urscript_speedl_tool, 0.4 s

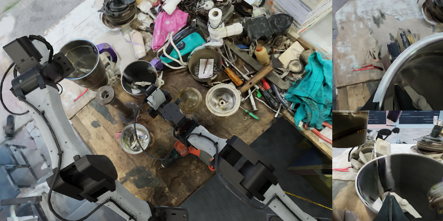R -212 789 284, -72 10 69, 69 0 72, 0. L -448 624 327, -30 78 55, 86 -4 52, 13. Camera 937, -16 95 25, 99 17 0

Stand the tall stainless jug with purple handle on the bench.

speedl(in_tool([0.074, 0.002, -0.029, 0.00, -0.02, 0.01]), a=5) # right
rq_move(255) # right
speedl(in_tool([-0.029, -0.118, -0.044, 0.32, 0.04, -0.31]), a=5) # left
rq_move(255) # left
